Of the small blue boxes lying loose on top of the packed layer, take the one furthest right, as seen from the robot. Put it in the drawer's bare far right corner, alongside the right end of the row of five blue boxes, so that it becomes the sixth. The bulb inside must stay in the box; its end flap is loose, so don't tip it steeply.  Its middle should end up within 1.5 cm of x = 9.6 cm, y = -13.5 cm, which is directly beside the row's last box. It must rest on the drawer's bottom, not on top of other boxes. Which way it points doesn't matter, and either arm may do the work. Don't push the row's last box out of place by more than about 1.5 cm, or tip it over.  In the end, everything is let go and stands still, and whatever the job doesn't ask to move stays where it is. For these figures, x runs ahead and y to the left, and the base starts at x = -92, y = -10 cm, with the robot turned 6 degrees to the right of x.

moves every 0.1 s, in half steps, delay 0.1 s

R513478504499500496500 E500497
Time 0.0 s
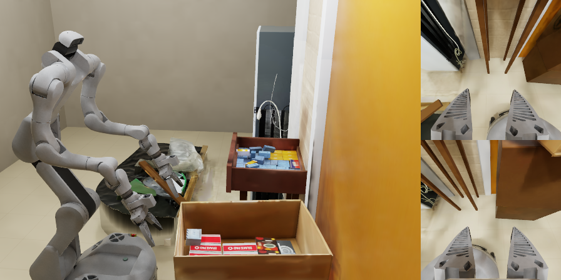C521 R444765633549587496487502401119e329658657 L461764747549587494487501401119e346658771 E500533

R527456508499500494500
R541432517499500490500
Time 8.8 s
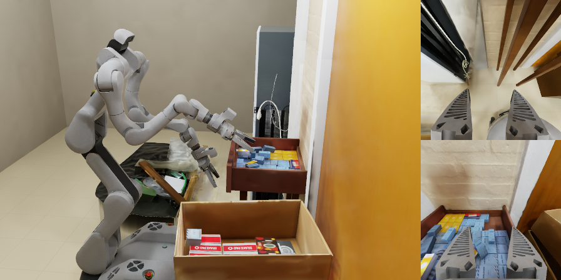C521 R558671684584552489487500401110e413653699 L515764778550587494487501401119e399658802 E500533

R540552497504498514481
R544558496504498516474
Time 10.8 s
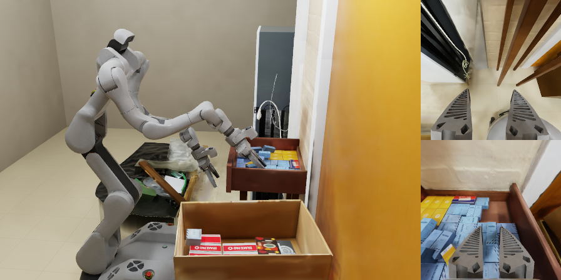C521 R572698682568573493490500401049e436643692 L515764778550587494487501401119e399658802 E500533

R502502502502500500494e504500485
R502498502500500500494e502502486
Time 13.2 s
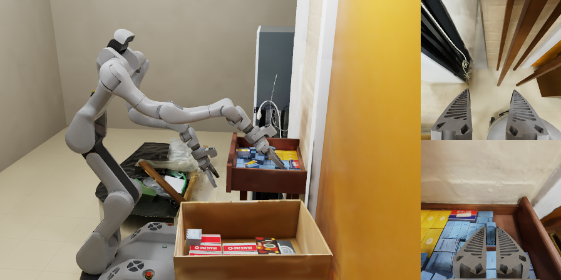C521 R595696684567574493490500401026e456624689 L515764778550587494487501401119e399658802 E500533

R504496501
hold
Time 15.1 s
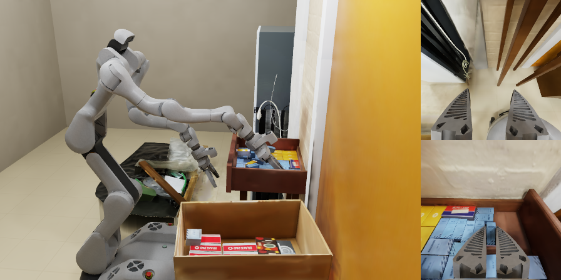C521 R596705684568573493490500401026e458621690 L515764778550587494487501401119e399658802 E500533

Re499504494
Re497506492
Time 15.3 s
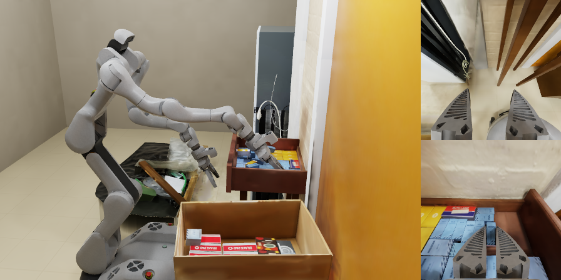C521 R597705685568573494490500400026e458620690 L515764778550587494487501401119e399658802 E500533

R502498486
R501498492
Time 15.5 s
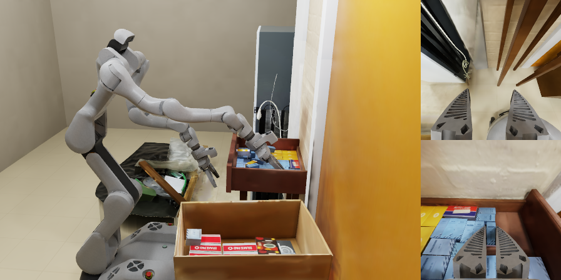C521 R597705685568573494490500400026e458621689 L515764778550587494487501401119e399658802 E500533

R499498496
hold
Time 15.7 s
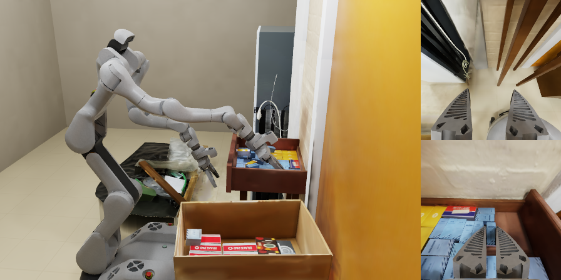C521 R597705685568573493490500400026e458621689 L515764778550587494487501401119e399658802 E500533

hold
R497504496
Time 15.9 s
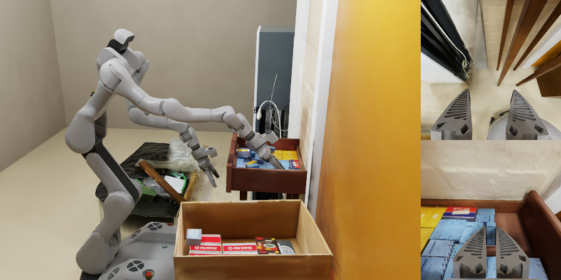C521 R597704685568573493490500400026e458621689 L515764778550587494487501401119e399658802 E500533

R497504496
hold
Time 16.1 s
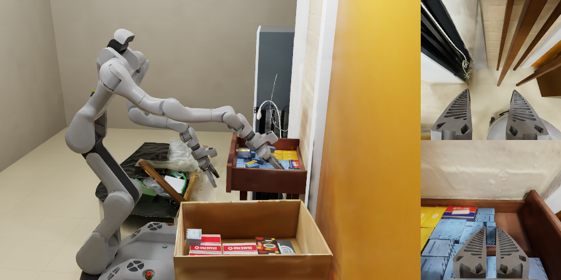C521 R597705685568573493490500400026e458621689 L515764778550587494487501401119e399658802 E500533

hold
hold
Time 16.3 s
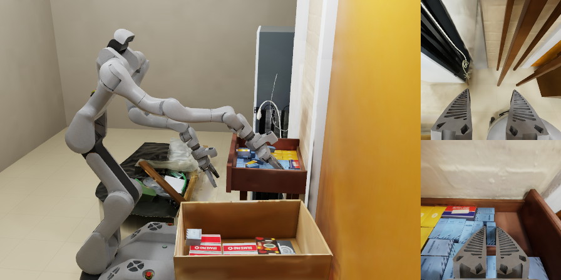C521 R597705685568573493490500400026e458621689 L515764778550587494487501401119e399658802 E500533

R500498498500498500514
R500498498500498500505
hold
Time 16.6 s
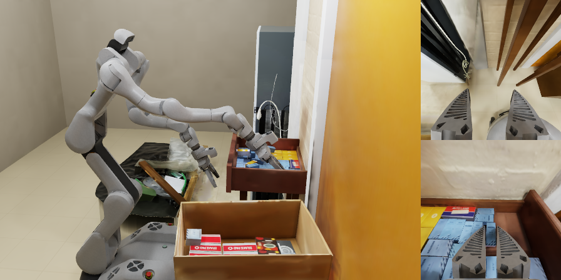C521 R597705684568573493490500400032e458621688 L515764778550587494487501401119e399658802 E500533

R497504504
R497504504
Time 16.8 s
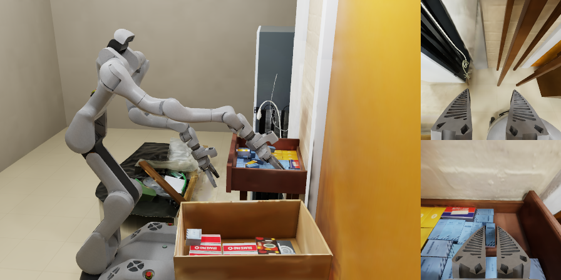C521 R597704684568573493490500400031e459621688 L515764778550587494487501401119e399658802 E500533

R498504502
R498502502
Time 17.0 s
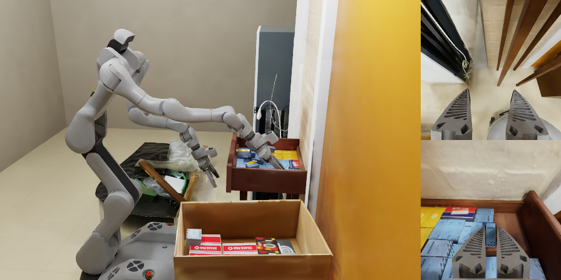C521 R597705684568573494491500400031e459621688 L515764778550587494487501401119e399658802 E500533

R496488503
R496474503
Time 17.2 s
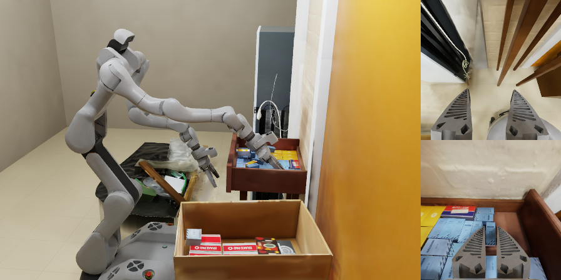C521 R597704684568573494491500400031e458621688 L515764778550587494487501401119e399658802 E500533

R486458500
R480442499
